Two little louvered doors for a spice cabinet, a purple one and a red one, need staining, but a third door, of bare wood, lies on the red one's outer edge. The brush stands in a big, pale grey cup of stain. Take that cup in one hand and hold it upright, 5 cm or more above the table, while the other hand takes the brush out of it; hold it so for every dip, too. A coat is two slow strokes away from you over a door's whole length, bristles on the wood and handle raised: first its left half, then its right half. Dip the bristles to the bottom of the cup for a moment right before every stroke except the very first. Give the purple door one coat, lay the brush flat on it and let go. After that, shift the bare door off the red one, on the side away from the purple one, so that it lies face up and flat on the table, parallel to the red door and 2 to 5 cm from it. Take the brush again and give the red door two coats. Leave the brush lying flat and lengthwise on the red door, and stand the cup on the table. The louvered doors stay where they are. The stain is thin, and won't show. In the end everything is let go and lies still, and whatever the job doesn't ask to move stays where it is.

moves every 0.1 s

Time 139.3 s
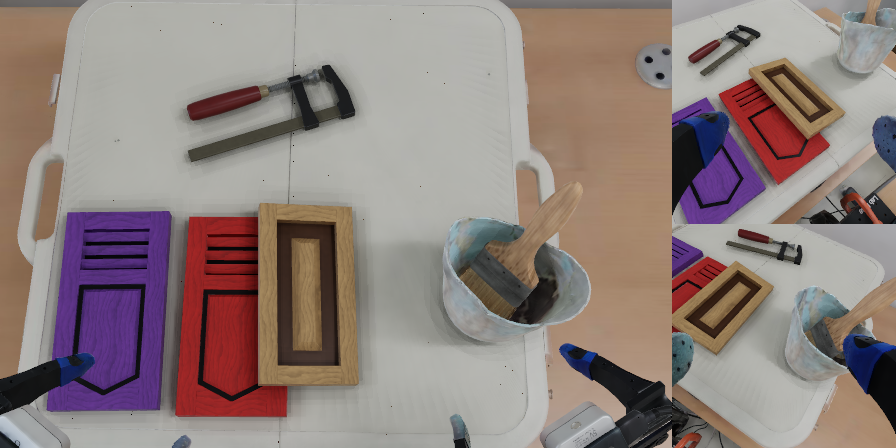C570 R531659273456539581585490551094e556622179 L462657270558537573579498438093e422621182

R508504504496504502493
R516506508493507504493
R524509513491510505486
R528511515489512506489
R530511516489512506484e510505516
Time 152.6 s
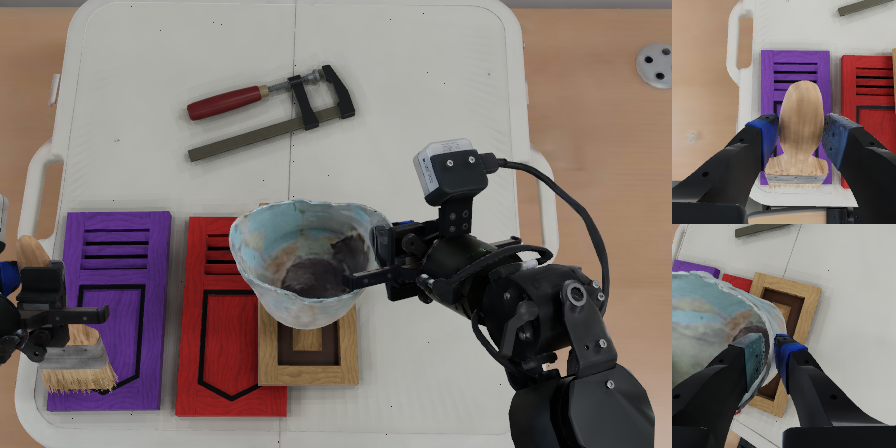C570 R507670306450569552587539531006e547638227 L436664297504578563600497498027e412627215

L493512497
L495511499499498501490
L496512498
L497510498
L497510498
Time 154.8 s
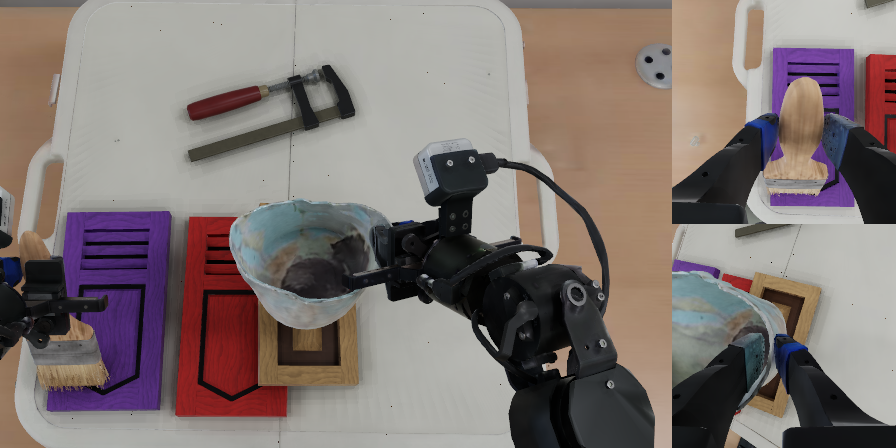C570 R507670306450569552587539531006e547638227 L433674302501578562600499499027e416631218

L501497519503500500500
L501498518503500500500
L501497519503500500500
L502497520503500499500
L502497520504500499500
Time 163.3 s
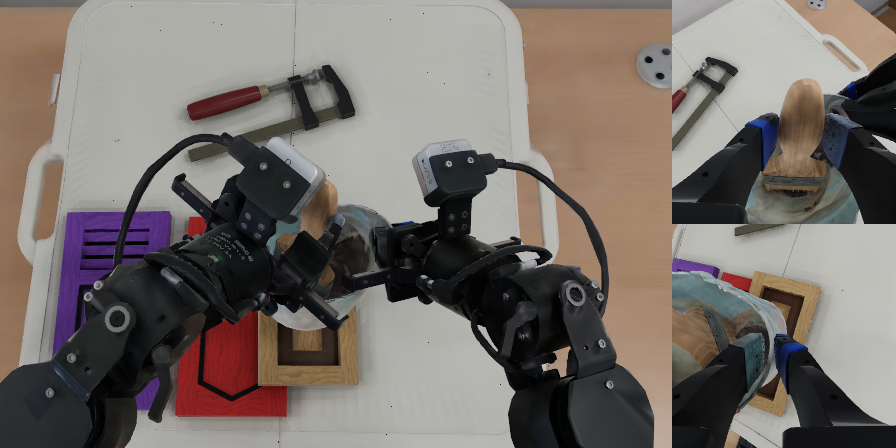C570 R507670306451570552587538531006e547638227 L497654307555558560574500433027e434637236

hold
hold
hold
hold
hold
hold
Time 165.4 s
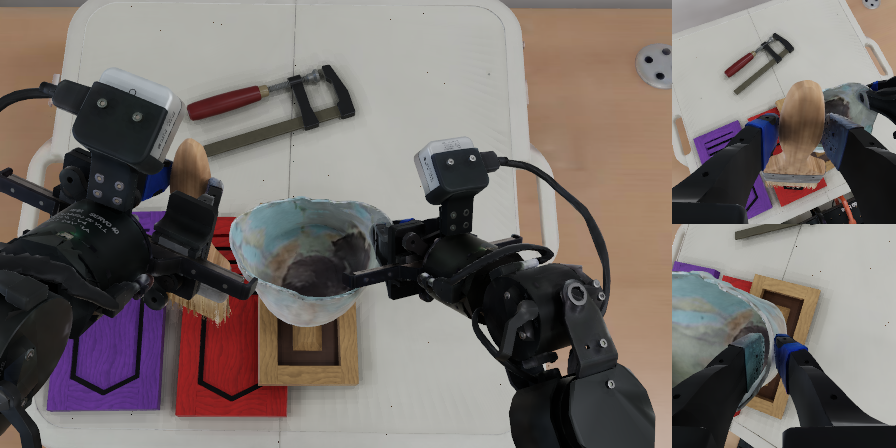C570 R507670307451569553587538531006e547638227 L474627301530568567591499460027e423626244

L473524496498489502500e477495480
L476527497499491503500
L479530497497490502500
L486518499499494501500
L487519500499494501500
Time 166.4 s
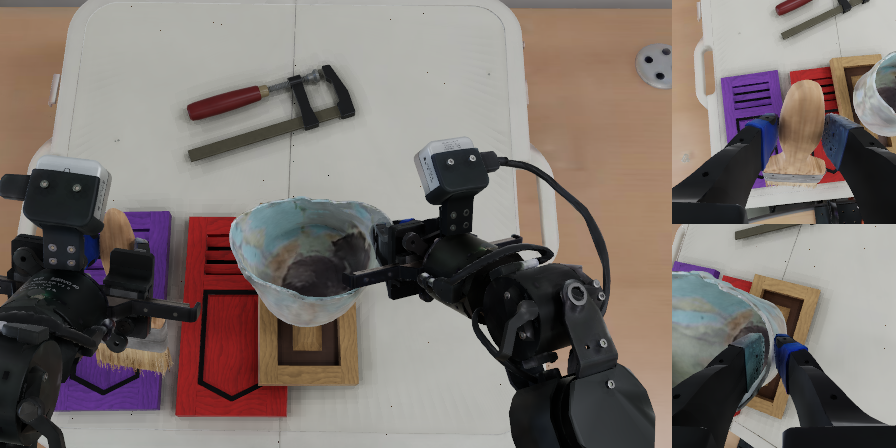C570 R507670307451569553587538531006e547638227 L456652298508575565599502485027e417630227

L479532498498490501500
L486519500499493501500
L487520500499494501500e513512486
L484525501500493501500e517514482
L483532496498492500500
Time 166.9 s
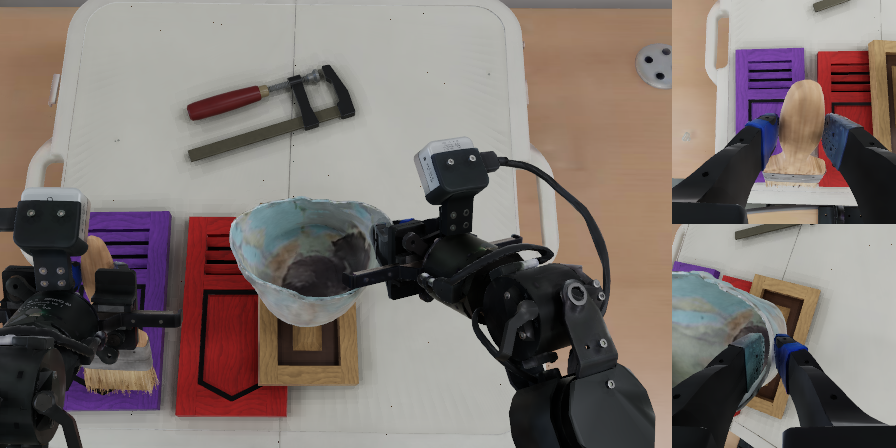C570 R507670307451569553587538531006e547638227 L449665297500579562600503497027e421634219

L488530498500495501500
L494528502
L498517502e512507493
L499506501e508505496
L499502506
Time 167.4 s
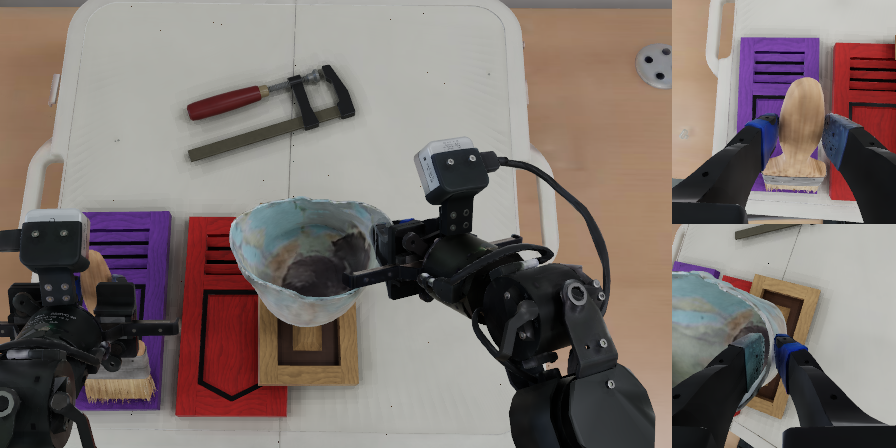C570 R507670307451569553587538531006e547638227 L446673297497578563600504500027e424636216

L499501513501500500500
L499500517
L499498519503500501500
L500496520504500501500e509504511
L500497520504500501500e510504510
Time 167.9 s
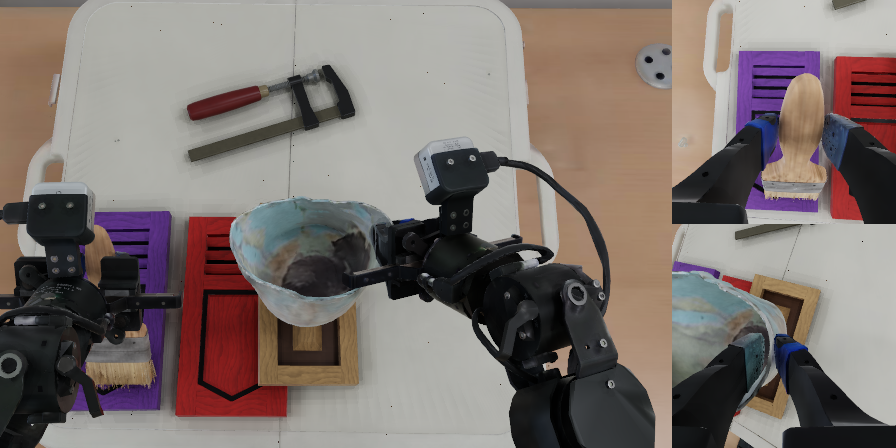C570 R507670307451569553587538531006e547638227 L446675303497578563600504500027e427637221

L499496521504499500500
L498495521505499500500
L498494522506500500500
L499495522505500500500
L498495522505500501500
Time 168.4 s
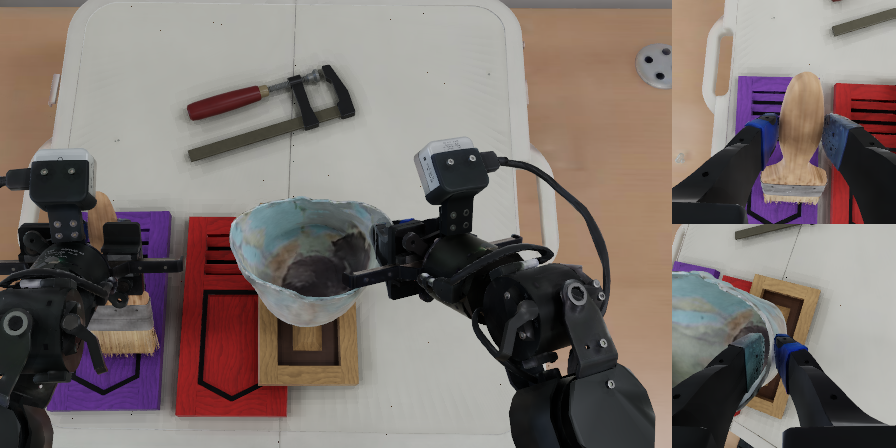C570 R507670307451569553587538531006e547638227 L446674311497576565600503501027e430638226

L499494522505500501500
L500495521504500501500
L500495521504501500500
L500494521505501500500
L499494521505500501500
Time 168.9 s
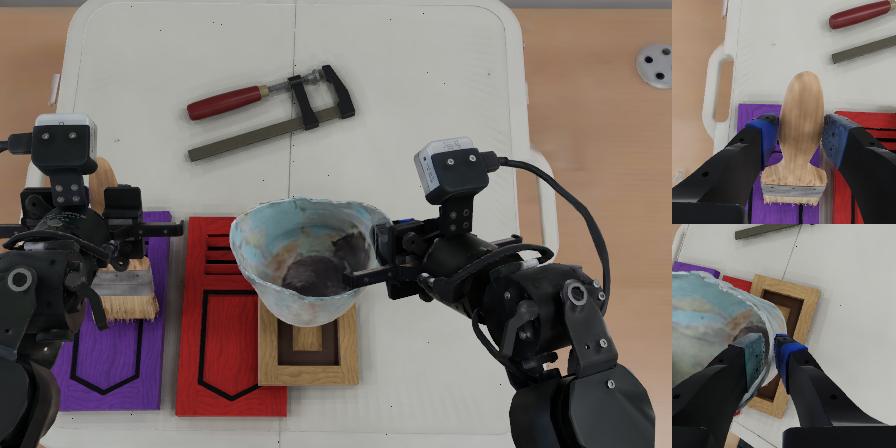C570 R507670307451569553587538531006e547638227 L446674320497574567600503501027e432637232

L500495521505500501500
L501495522505500501500
L500495521504500501500
L500495521504501501500
L500494521505501500500
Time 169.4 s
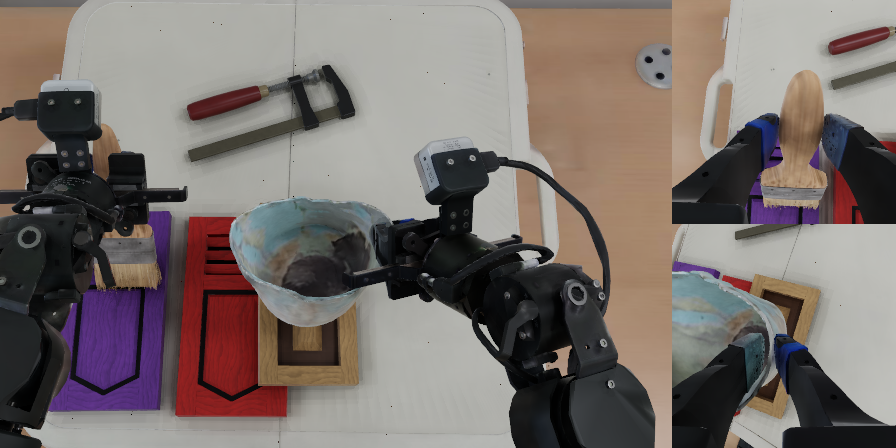C570 R507670307451569553587538531006e547638227 L446674328497572570600504501027e435636239

L500494521505500500500
L500495521505500501500
L500495521505500501500
L500495520504500501500
L500495520504501501500
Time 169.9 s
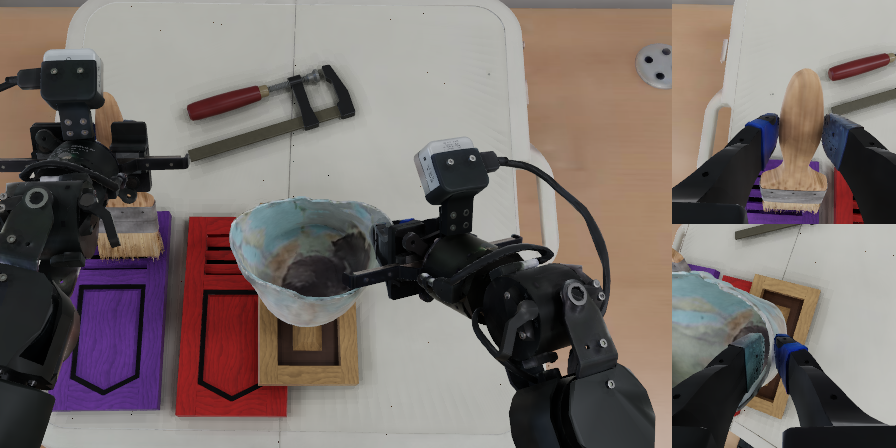C570 R507670307451569553587538531006e547638227 L446674336497569572600504501027e438633245

L500494521505501501500
L499494521504500501500
L500495520504500501500
L500494521505501501500
L500489517504501500500
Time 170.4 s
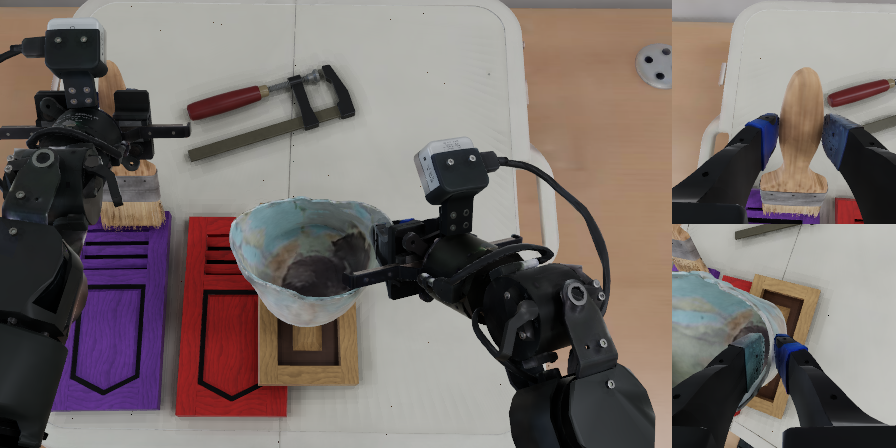C570 R507670307451569553587538531006e547638227 L445673344497567574600504501027e441629252

L500483513
L500471508
L500463503
L499471504504500501500
L497486504503499501500
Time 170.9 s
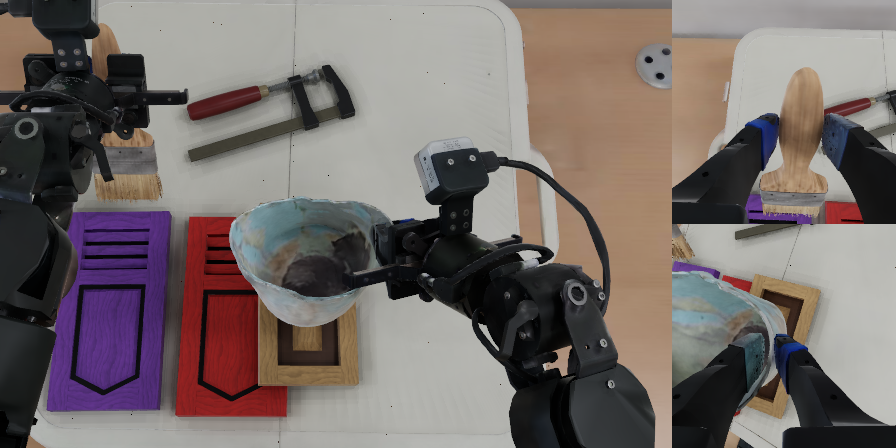C570 R507670307451569553587538531006e547638227 L447662346498566576600503500027e440627253

L498497502
L498498502
L498497502
L499497502
L499497502
L499498502
L499498502
L500498501
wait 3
R511500500 L498505486497500500500
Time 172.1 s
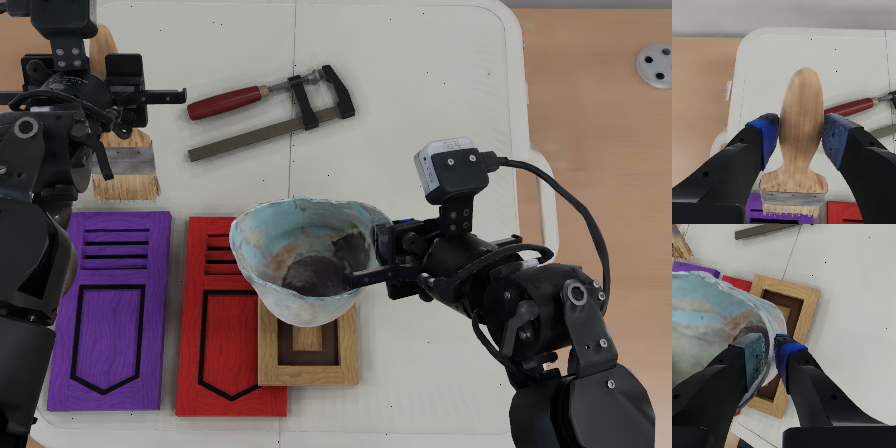C570 R507669306450569552587539532006e548638227 L446662346497566575600504501027e439628252

R522499499500502500496 L496510471494500499500
R523500499500503499496 L496511472494500499500
R522502499499503499496 L496511472494500499500
R519500498 L497510468493500499500
R524500499500503500496 L494511463493500499500
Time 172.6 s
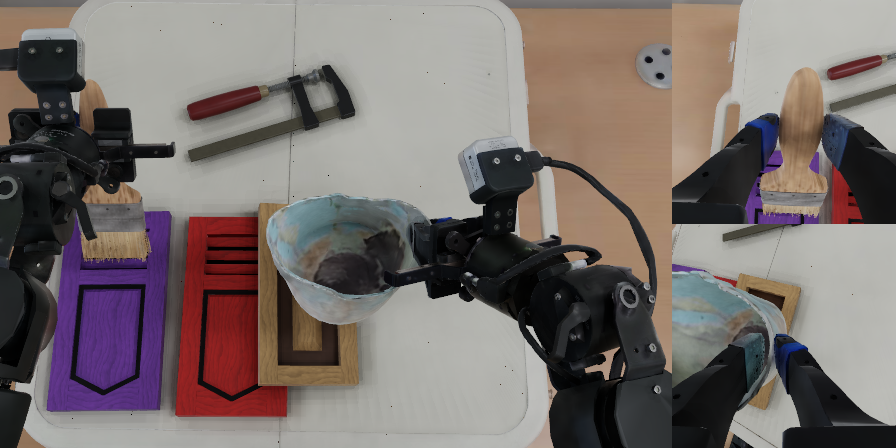C570 R516669307451569554587539530006e551637226 L444666332497573569600503501027e434633243

R517501499 L496509474495500499500
R516502498 L497508474494500499500
R519500498500502501496 L497509468493500498500
R526501499500504500496 L495512462492500499500
R518501499 L496510473494500500500
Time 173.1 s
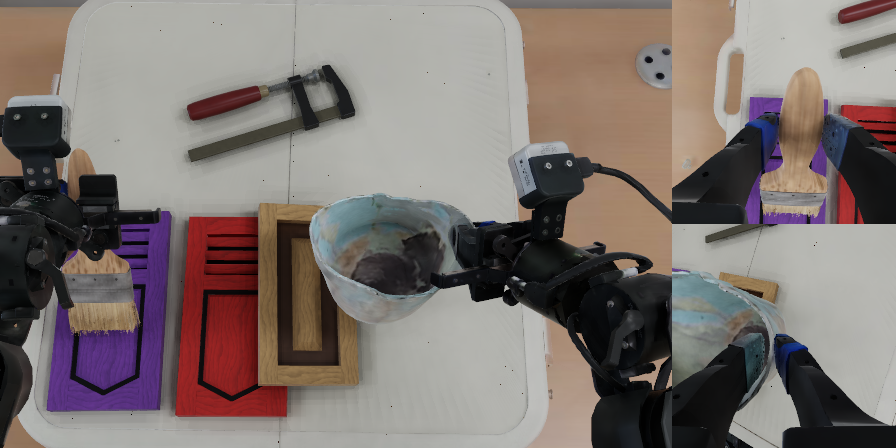C570 R525669306453569555588539527006e555636223 L442671317498579561600502501027e429636233

R517501499 L497509475495500499500
R520500499500502500496 L496511469493499498500
R525501499499504499496 L495516463491499499500
R515501499 L497525476494500499500
R506501499 L499532490497501499500
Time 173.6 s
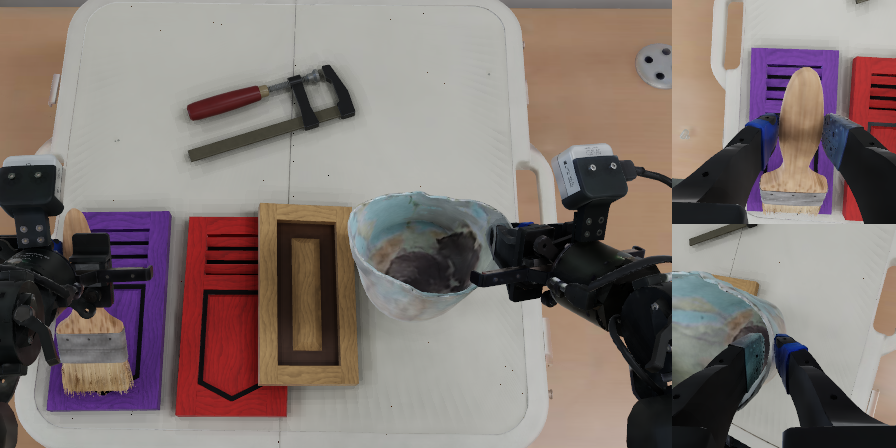C570 R532669306455569557589538524006e557634222 L440678306499584555600501501027e427637226

R501501499 L499535504
R501501498 L501536511
R501501499 L502536510496500500500
L502535508497500500500
L503531504
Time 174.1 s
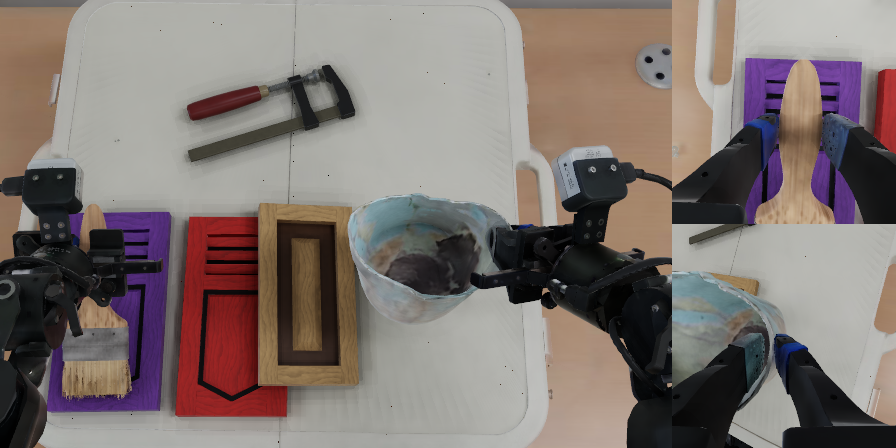C570 R533669306455569556589539524006e557635222 L439693313498583556600501501027e432637231

L503527500497500499500
L503523501
L502521502
L503513500
L503505499
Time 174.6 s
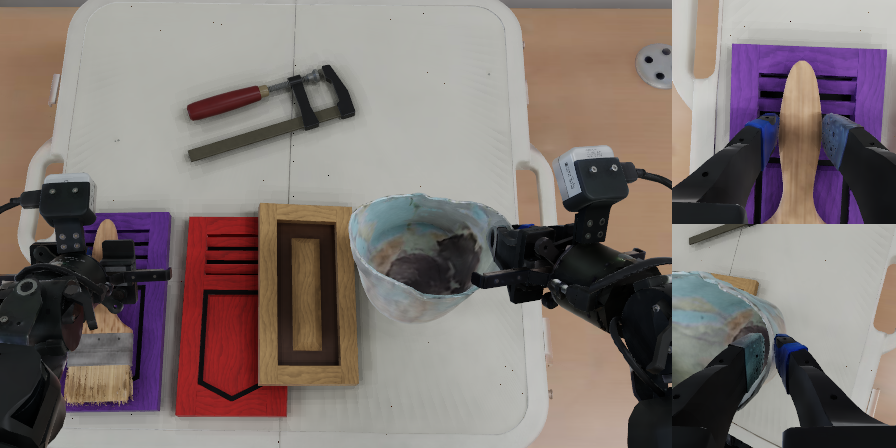C570 R533669306455569557589539524006e557634222 L439702313498584554600501502027e436637235

L503501499499501500521
L503501500499501500522
L503501500499501500514
L503501499
L502501499
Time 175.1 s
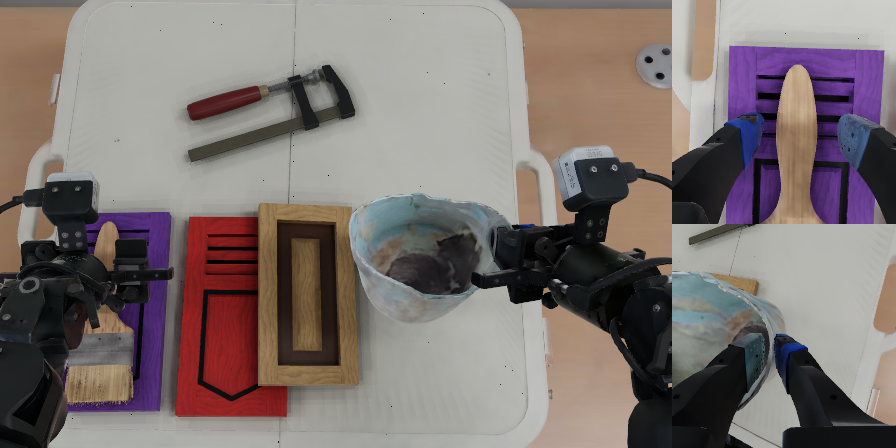C570 R533669306455569557589539524006e557634222 L439702313498584554600501501048e436637235

hold
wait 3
L500486499
L501471499
L500472503
L508478497
